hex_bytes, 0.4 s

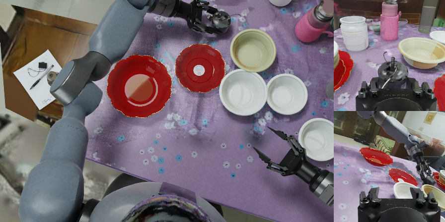R 268 1056 122, -69 34 64, 53 -37 76, 68. L 173 1157 512, 87 48 -10, -10 -2 -99, 58. Camera 1186, 0 98 19, 100 0 0

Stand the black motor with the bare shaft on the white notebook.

800800800800800800598A628116CA7FE80480ED6A
